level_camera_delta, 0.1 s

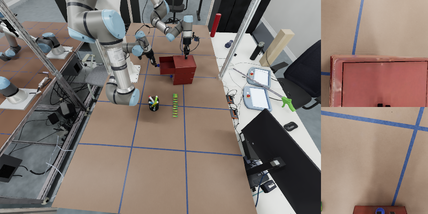R -47 823 1062, 37 93 3, -8 0 100, 16. L 236 777 1108, 3 90 -43, 9 -43 -90, 8. Camera 1009, 0 82 58, 100 0 0

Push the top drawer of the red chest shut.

R522499501501500494499 L500500500500500500499
